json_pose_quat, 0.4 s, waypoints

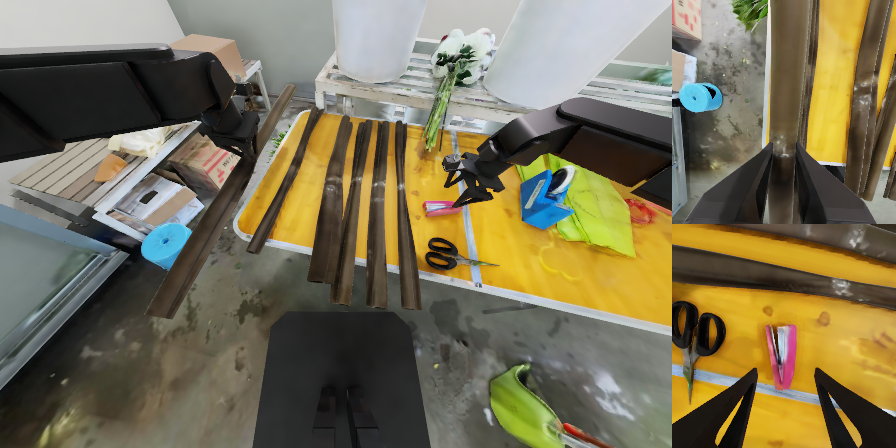R 534 -286 69, 0 25 -97, 100 3 1, 64. L 583 227 154, 17 -3 -98, -17 -98 0, 25. Base. Camera 217 23 456, 50 0 -86, 0 -100 0
{"right": {"position": [0.534, -0.286, 0.069], "rotation": [0.088, -0.689, -0.714, -0.093], "gripper": 0.064}, "left": {"position": [0.583, 0.227, 0.154], "rotation": [0.007, 0.992, -0.087, 0.088], "gripper": 0.025}, "base": [0.000, 0.000, 0.000]}

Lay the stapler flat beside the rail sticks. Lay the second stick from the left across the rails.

{"right": {"position": [0.530, -0.286, 0.069], "rotation": [0.089, -0.684, -0.718, -0.094]}, "left": {"rotation": [0.011, 0.992, -0.086, 0.087], "gripper": 0.000}}
